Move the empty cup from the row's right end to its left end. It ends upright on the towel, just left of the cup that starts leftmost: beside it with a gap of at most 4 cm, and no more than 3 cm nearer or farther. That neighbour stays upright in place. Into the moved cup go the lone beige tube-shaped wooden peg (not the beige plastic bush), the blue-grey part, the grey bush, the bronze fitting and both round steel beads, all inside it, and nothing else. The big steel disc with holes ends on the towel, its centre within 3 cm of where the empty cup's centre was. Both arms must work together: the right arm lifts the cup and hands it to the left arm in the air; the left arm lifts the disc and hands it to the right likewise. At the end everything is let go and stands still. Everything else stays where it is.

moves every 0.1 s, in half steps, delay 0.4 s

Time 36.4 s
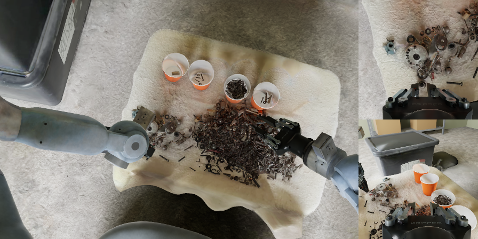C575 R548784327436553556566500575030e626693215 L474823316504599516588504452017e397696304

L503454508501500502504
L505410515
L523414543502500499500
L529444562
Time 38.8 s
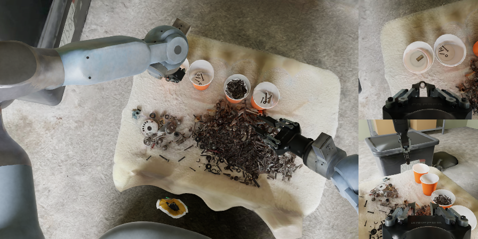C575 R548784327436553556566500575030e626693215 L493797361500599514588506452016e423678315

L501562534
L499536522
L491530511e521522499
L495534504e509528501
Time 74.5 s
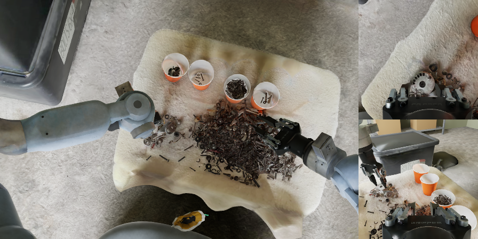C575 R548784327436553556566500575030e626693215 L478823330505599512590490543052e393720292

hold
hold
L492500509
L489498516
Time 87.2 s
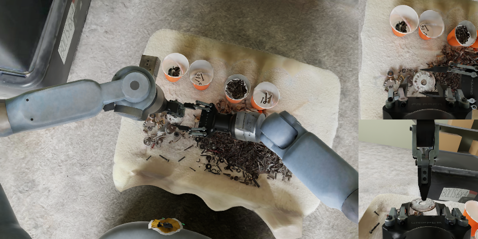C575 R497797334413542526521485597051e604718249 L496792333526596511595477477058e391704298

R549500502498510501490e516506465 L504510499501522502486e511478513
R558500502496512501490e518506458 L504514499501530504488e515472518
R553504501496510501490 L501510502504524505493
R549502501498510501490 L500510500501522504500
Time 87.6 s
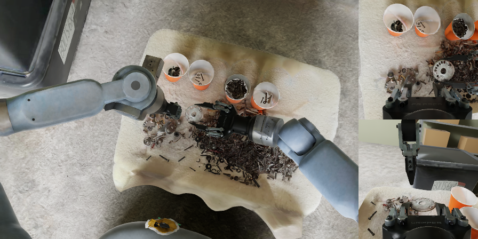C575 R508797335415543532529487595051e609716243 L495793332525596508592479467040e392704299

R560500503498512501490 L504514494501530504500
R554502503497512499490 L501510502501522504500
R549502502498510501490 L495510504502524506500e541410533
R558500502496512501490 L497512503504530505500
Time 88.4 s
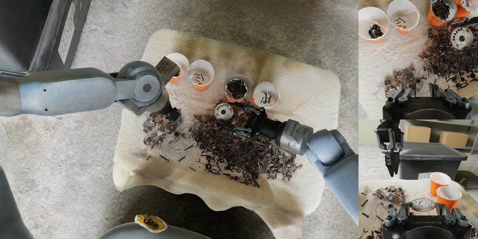C575 R529796337421543544544490589051e615714232 L497798330524597500574482436027e400687307

R553504501498512501490 L495510504502522506500
R559502501498512501490 L499514498501530504500e548466511
R553502501497510499490 L500510500501522504500e549462509
R554502503497510499490 L495510504502522506500
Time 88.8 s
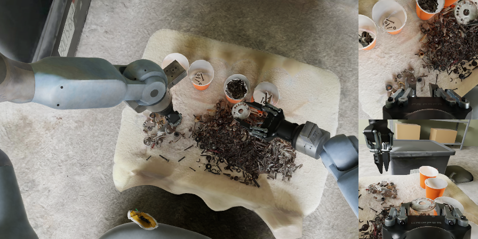C575 R541797338425544549551492585051e617714227 L497800329521598498562486423027e410674311

R560502503496512501490 L497512503502530506500
R556504502498510501490 L500510500501522504500
R556504502497510499490e503504478 L499512498501522504500e554468505
R560502503496512501490e502504476 L501514496502530506500e569462504
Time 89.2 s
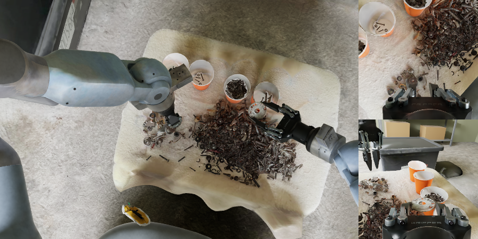C575 R552797338429544554558493581051e619712223 L497802329518598496548488413027e418668313

R555504501498512501490 L495508504502524506500
R555506501497512499490 L497510505501522504500
R563504504496514501490 L499514503504530505500e559478499
R554502505498512501490 L503510497501522504500e563472498
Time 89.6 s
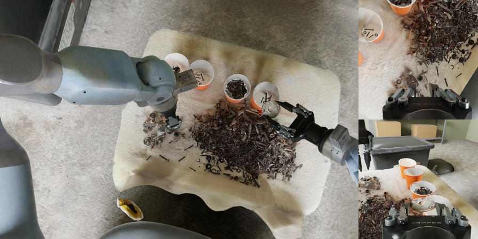C575 R562796339433545559564495577051e620712220 L498804328514599493531489406027e425666314

R555510507497512499490 L494508502502524506500
R561514511496516499490 L495512504504530505500
R552512510496514499490 L500510500501522504500
R546522516496514499490e492520501 L499510498501522504500
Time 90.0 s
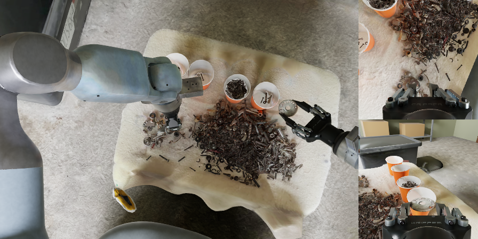C575 R574797340438546564571496571051e621711217 L498807327511599492514491401027e435662314

R548532530496518501490e485530511 L498514501502530506500
R535528524498514501490 L501512496499522504500
R518536528497512499490 L500512500501522504500
R508548542496514499490 L498514501502530506500
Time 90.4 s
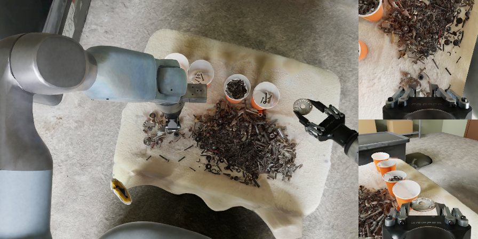C575 R584798343445547569577498564051e621711216 L498808327507599492497492400027e443660314

R500540532496510501490 L501510496501524504500e503516503
R501542529498510501490 L499514498501522504500e494524506
R505550534497512499490 L503518495499522503500
R492544528498508501490 L508516493499520503500
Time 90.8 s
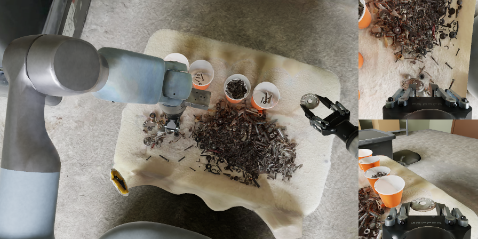C575 R590805349452548573583499556051e618716219 L498811327502600492478493403027e448661314

R495534516 L503526497501510502500
R503530508 L497536499e484546510
R496528508 L497538499e476552510
R495524504 L504530494
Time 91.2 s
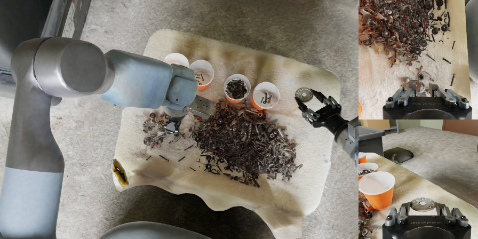C575 R589813357457549576587500550051e613722226 L498813326499600493462493408027e449664314

R496520501 L505524496
R498516501 L502520499
R498514501 L503516501
R496512499e490514501 L503512501e488522502
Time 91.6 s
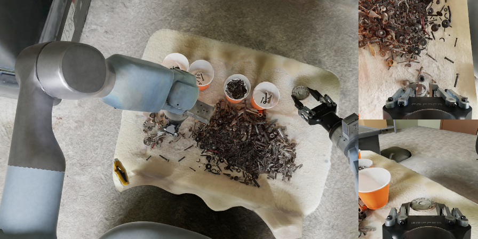C575 R588818359458549576588500548051e610726230 L498820326497600493460493409027e448671315

R496512499e489514499 L503512501e486522503
R496512501 L503512497
R498512501 L502512499
R497508499 L500508500
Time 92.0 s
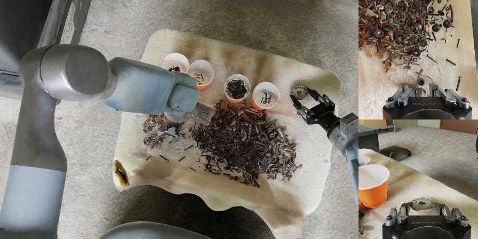C575 R588820360458549576588500548051e608727231 L498823326498600493460493409027e449674316

R499504498
R499504498
R497504499
R497502499
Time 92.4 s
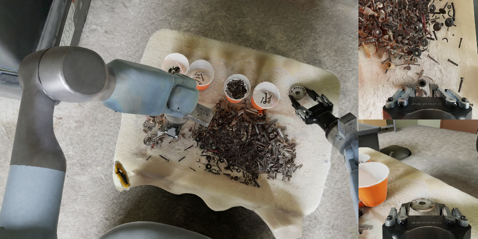C575 R588822361458549576588500548051e607729232 L498825326498600493460493409027e447677316

hold
hold
hold
hold
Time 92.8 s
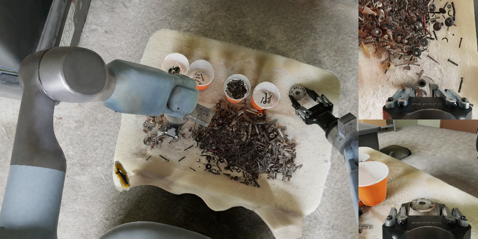C575 R588822361458550576588500548051e606729232 L498826326498600493460493409027e447678316

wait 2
R497502499500500500516 L500500500500500500494
R497500499500500500516 L500500500500500500494
R500500500500500500513 L500500500500500500487
L500500500500500500488
L500500500500500500490
L500500500500500500491
L500500500500500500495
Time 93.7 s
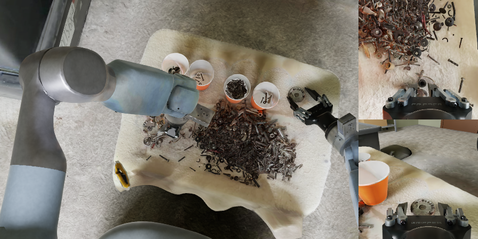C575 R587822360458550576587500549064e606729232 L498826326498600493460493409021e447678316

L500500500500500500495
R508466485 L501470502502484499494
R516432472 L501442502503470497504
R521416461 L503430514505464496500
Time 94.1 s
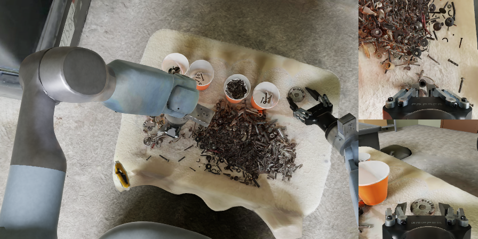C575 R587822360458550576587500548066e607729231 L498826326498600493460493409016e447677316

R509420457 L503436520505464496500
R506428456 L504448532505468496500
R513438456 L501460542505470496500e492464496
R508456466e518476454 L500472538503476497500e511462496
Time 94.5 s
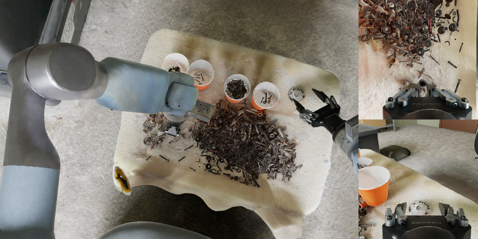C575 R591814356459550576588499548066e612724225 L498819327499600495473495404016e443674316

R509456465e514478455 L493474549506478500500
R511450458 L494472553506474500500
R516454465 L498476545504476499500
R501478483 L501472552505474496500e511474496
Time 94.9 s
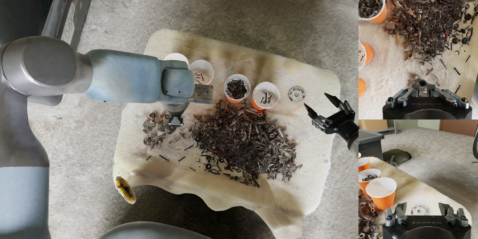C575 R595801348459550576588499548066e620714214 L499810332503600497496497400016e437669316

R491498492 L499466561506466498500e521464493
R495502497 L494462576508464499500
L494464576508464499500
L495474573506464498500e532476494
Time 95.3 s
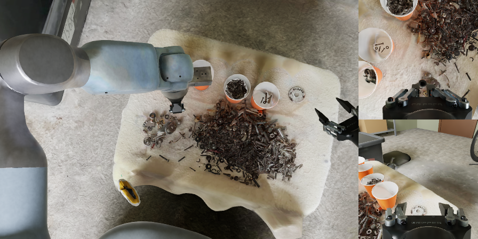C575 R599792342459549576588499548066e623709206 L499805341504600500513500401016e437665315

L494478578508464499500e538482494
L491490581508464499500
L493496578506464498500
L493526566504470499500e531532504
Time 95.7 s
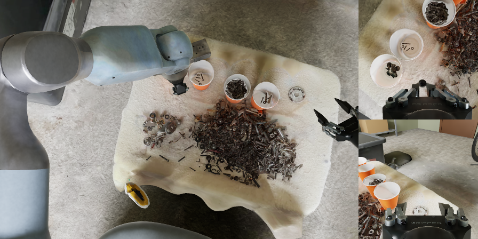C575 R598792342458549576588499548066e623709206 L500799353506600505538503408016e440661314

L490544552504478501500
L489538529503488501500
L492534513
L496534506
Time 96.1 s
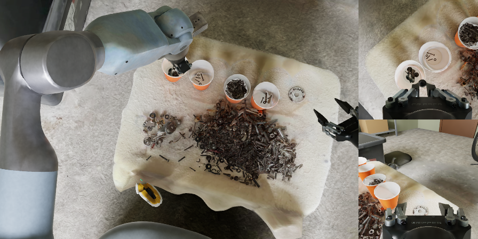C575 R598792342458550576588500548066e623709206 L500797368506599510560505420016e446661314

L493538498
L493530498
L494522502
L496518501
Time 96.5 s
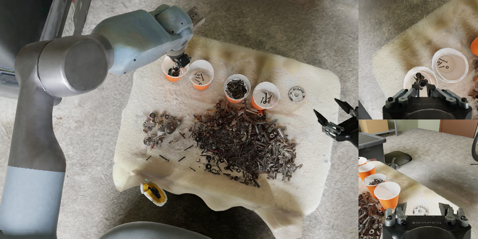C575 R598792341458550576588500548066e623709206 L499804374505599513566506425016e449668315

L497516499
L497514499
L496512499
L496512499
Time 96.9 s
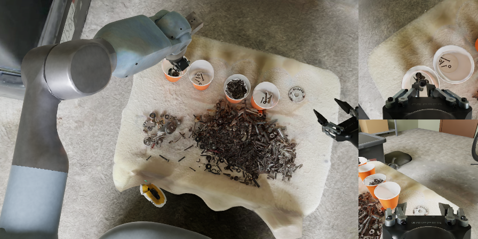C575 R598792341458550576588500548066e623709206 L498810373504599512566506425016e450672315

L496512499
L497510499
L498504501
hold
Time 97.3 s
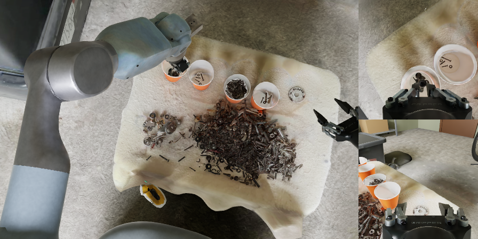C575 R598792341458550576588500548066e623709206 L498812373504599512566506425016e451674315

hold
hold
hold
hold
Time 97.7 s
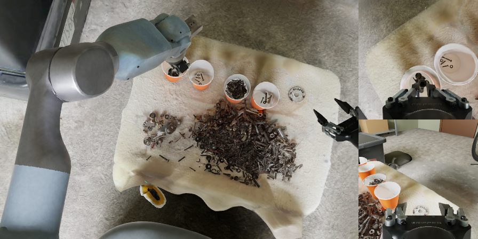C575 R598792341458550576588500548066e623709206 L498814374504599512566506425016e451676315

hold
hold
L499500498500500500514
L499500498500500500508
L500500500500500500505
L498500501
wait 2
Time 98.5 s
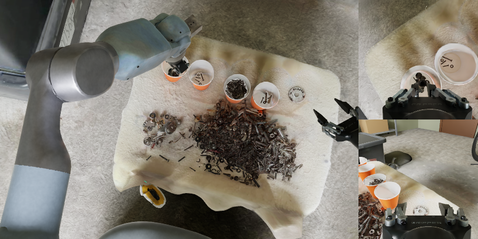C575 R598792341458550576588500548066e623709206 L497814373504599512566506425021e451676315

L502458499
L506414498
L497394486
L487398467
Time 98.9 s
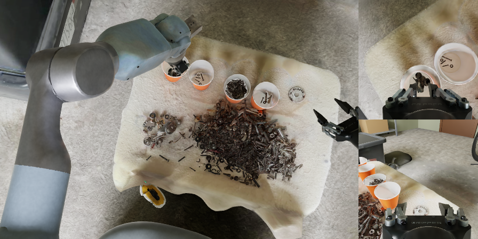C575 R598792341458550576588500548066e623709206 L497814373504599512566506425024e451674315

L471418438
L465426427
L478458448
L495484479
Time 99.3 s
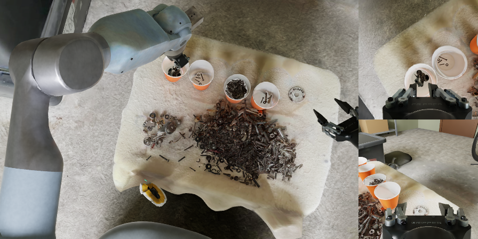C575 R598792341458550576588500548066e623709206 L497799371504599513566507425024e447663314

hold
hold
hold
hold
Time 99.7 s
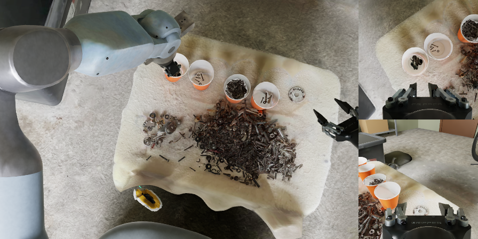C575 R598792341458550576588500548066e623709206 L492787361504599512566506425024e438649311

hold
hold
hold
hold
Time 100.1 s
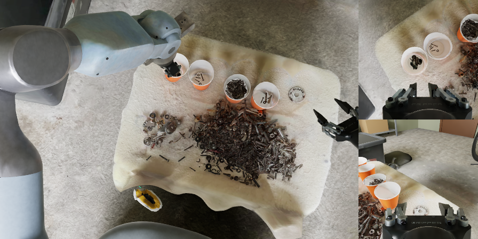C575 R598792341458550576588500548066e623709206 L492787361504599512566506425024e438649311

hold
hold
hold
hold
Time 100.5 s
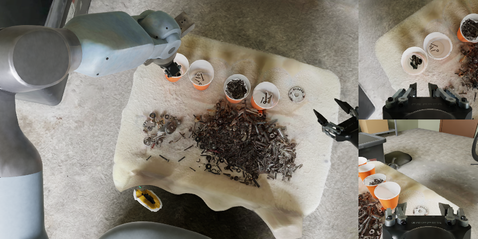C575 R598792341458550576588500548066e623709206 L492787361504599512566506425024e438649311

hold
hold
hold
hold
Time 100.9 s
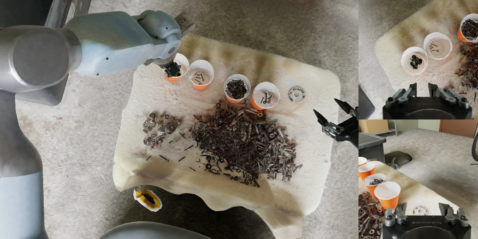C575 R598792341458550576588500548066e623709206 L492787361504599512566506425024e438649311

done
